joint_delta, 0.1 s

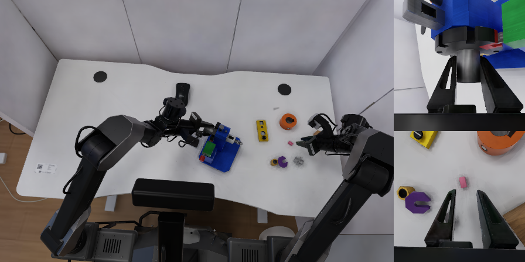R joints -24 128 -78 27 36 -59, 397 -405 56, 31 48 -82, 64 -75 -19, 26. L joints -35 137 -75 -29 -33 81, 395 -59 93, 22 -85 -49, -65 24 -72, 26. Camera 40 -35 947, 37 2 -93, 9 -100 1

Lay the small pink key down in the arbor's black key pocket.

R489497533471517404499 L500500500500500500488
